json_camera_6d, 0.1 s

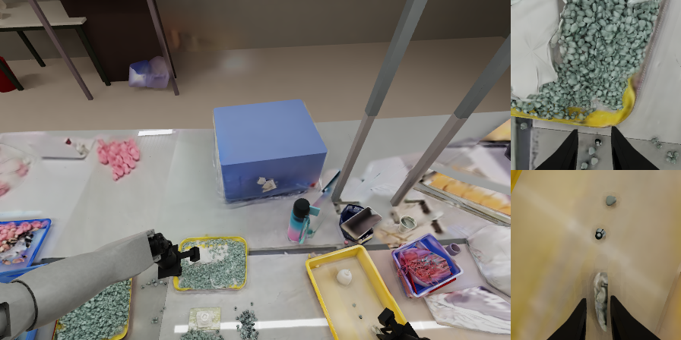R 400 520 795, -28 27 92, 79 -48 38, 19. L -276 359 898, 13 66 74, 22 71 -67, 27. Base. Camera 995, -2 -64 -76
{"right": {"position": [0.400, 0.520, 0.795], "rotation": [-0.545, -0.835, 0.077, 0.790, -0.481, 0.380], "gripper": 0.019}, "left": {"position": [-0.276, 0.359, 0.898], "rotation": [0.968, -0.247, 0.049, 0.216, 0.712, -0.668], "gripper": 0.027}, "base": [0.000, 0.000, 0.000]}

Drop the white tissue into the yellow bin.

{"right": {"position": [0.399, 0.519, 0.795], "rotation": [-0.546, -0.835, 0.075, 0.789, -0.482, 0.380], "gripper": 0.040}, "left": {"position": [-0.321, 0.390, 0.902], "rotation": [0.994, -0.101, 0.036, 0.100, 0.750, -0.653], "gripper": 0.028}, "base": [0.000, 0.000, 0.000]}
